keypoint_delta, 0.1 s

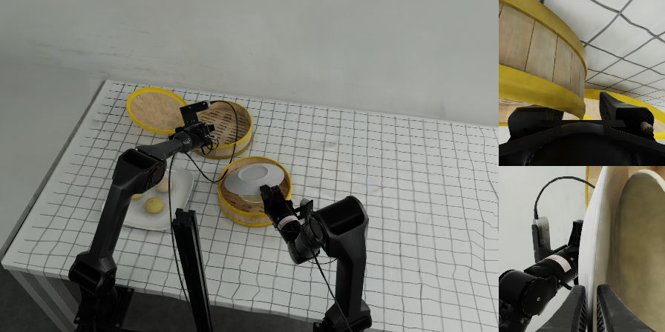R 46 1007 747, -40 14 91, 7 99 -12, 6. L -196 1087 1042, -27 67 69, -93 0 -36, 40. Camera 1137, 0 77 64, 100 0 0

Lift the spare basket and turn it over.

R503518495501532496502522493 L500500500504500502496500498
